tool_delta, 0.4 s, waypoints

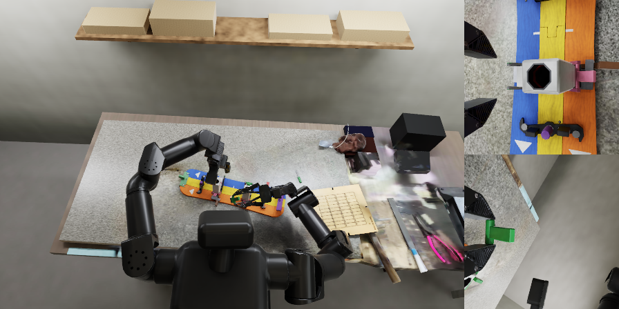R 15 1184 500, -98 16 -14, -20 -44 88, 32. L -59 1249 691, 4 98 20, -97 0 23, 53. Camera 1344, 0 85 53, 100 0 0

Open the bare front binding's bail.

R500500500500500500468 L518497513500500500501
